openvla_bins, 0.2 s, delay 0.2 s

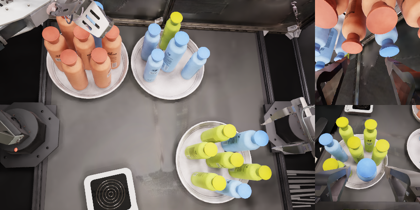R 312 84 661, -75 34 57, -29 -94 17, 65. L -156 -234 643, 23 -19 95, -72 -69 3, 65. Camera 846, 17 -24 -96

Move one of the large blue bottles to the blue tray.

128 128 128 128 128 128 254 128 128 128 128 128 128 254
